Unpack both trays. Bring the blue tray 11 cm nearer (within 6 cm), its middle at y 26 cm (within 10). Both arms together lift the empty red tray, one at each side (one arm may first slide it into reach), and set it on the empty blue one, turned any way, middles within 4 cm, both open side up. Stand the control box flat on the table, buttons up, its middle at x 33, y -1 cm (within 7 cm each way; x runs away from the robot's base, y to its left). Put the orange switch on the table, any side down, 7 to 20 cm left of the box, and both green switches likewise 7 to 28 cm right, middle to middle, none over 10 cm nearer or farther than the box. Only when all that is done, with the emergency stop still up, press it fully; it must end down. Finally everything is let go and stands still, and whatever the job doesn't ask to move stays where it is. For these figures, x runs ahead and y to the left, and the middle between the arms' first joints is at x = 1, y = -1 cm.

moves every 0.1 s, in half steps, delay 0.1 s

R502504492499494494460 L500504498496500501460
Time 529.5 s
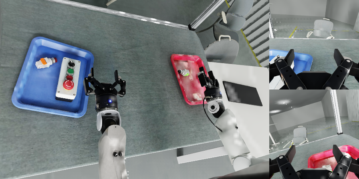C553 R671646392484498599593533516088e690631275 L540654351493506600400499493088e560634239

R501510486501488488460 L499508496491500504460
R507518477501480480460 L498512491484498506460
R509520471500474473479 L496516489482498508479
R513522470501474471491 L498516489482500508491
R511522472500474473500 L496516489480500508500e480496491
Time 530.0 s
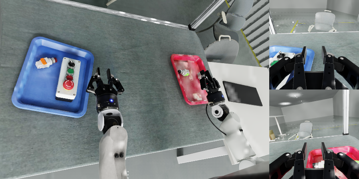C553 R671649387468501595593518532037e698630274 L540656349491517598400494492037e559634238

R511520472500474473500 L496514491480498508500e479496493
R511520472503474472500 L496514491479498509500
R510518474503474472500 L498514491481500510500
R512520474500474473500 L498512491482500508500
R512520474500474473500 L496512491482498508500
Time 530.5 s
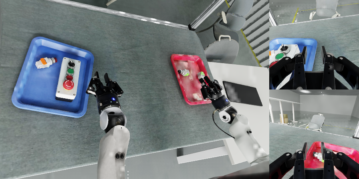C553 R672653380447510584584496554036e711627273 L539660346489535593401485494036e556633237

R512520474501474471500 L497510493482500508500
R510518474501472471500 L497512493480500508500
R510516476502472474500 L496510493482498508500
R511516478502474474500 L497510493482498508500
R511516478503474472500 L497512493482500508500
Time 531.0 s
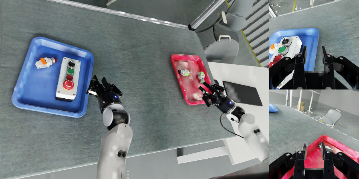C553 R673658373431525568565478573036e721621276 L538663343484551585403477496036e554633238

R509514478503474472500e541462526 L497510493482500508500
R509514480502474474500e539458528 L497510493481500510500
R511512480503472472500 L497510493481500510500
R511514480503474472500 L497510493482498508500
R511514478502474474500 L497510493482500508500
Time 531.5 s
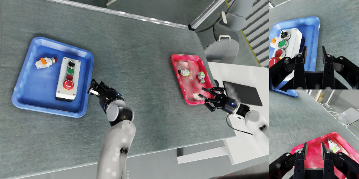C553 R674663367425542551537464585036e729612282 L538666340479565574405469500036e553632240

R508512475502472476500 L497510493482500508500
R507512477502472474500e522460528 L496512493480498508500
R507514477502474474500e520458529 L497512493480498508500
R512510482504476474500 L499510496484500508500
R508508483503478480500 L500510498486500507500
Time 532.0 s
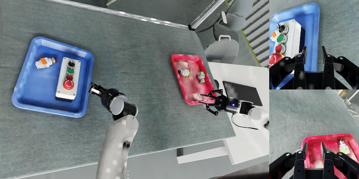C553 R675668360426558534509459591036e733605287 L537669338474575561407464505036e552631244

R506506485502482484500 L500508498489500504500
R505504489501488488500 L500506498491500502500
R504506491500490490500e508476518 L499506498491500504500
R504506491500490490500e508474520 L500504498493500504500
R507502496503490488500 L500504498493500503500
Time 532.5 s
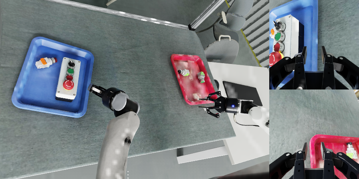C553 R676671355431568523489458590036e735601290 L537670337470580553409460509036e552630247

R503502495502490490500 L500506498493500503500
R502504492500492492500 L500502500495500503500
hold
Re503490507
Re503490507
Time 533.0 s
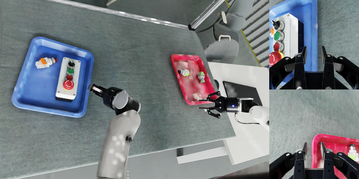C553 R676672353434573519481459589036e735598292 L537671336469581549410459511036e552630249

R503496505
R501498502
hold
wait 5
R498512508 L494514499
R497524512 L488526499
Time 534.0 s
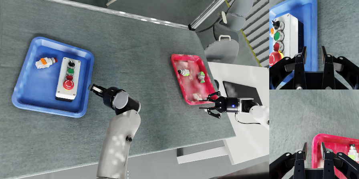C553 R676672354434573519480459589036e736597293 L537671336469581549410459511036e552630249

R492518508 L492518500
R492514506 L492514500
R494516509 L491516502
R492518508 L490516500
R492514506e486498517 L492512500
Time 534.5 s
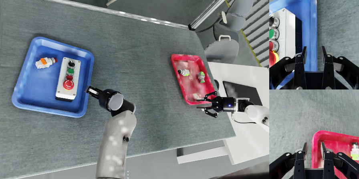C553 R677677356435573520480458589036e731600295 L534677336469581549410458511036e552630249

R492512506e488496518 L492510500
R496510509 L492510500
R494510507 L492512500
R495512505 L494510501
R495506503 L496504501
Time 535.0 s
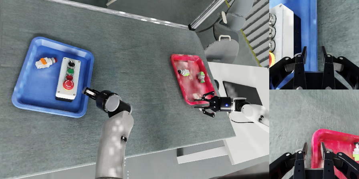C553 R676680358435573520480458589036e728601298 L533680336469581549410458511036e552630249

R494502501
R496500501
R496500499
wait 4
R498500500500500500463 L500500500500500500464
R498500500500500500463 L500500500500500500464
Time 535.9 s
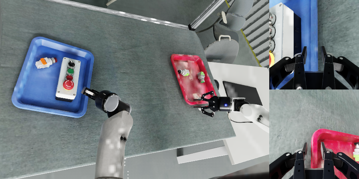C553 R676680358434573520480458589030e728601298 L533680336469581549410459511029e552630249

R500500500500500500477 L500500500500500500477
R500500500500500500484 L500500500500500500484
R500500500500500500484 L500500500500500500484
R500500500500500500484 L500500500500500500484
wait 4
R487498493 L509496498
R477494486500502500490 L517494498
R460496476500504502490 L534496496
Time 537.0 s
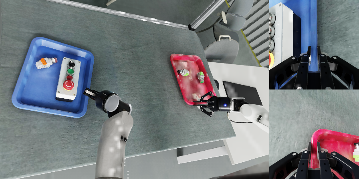C553 R674680358435573520480458589016e728601298 L533680336469581549409459511017e552630249

R455498473500506500490 L546498497
R446498469500506502490 L552500496
R446498469500506502490 L550498496
R444498468500506502490 L551498494
R442498466500506502490 L550500496
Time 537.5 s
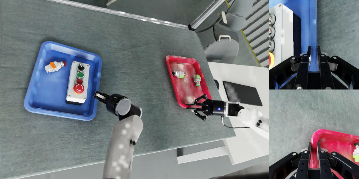C553 R661680350436573524485458590016e729604294 L544679334468581549410459510017e557632248

R442498468500506502490 L552500496
R440500467500506502490e488514497 L553498494
R440498467500506502490e486516497 L553498494e510502500
R440496467500504502490 L550500496e508500502
R438498467500504502490 L546498497
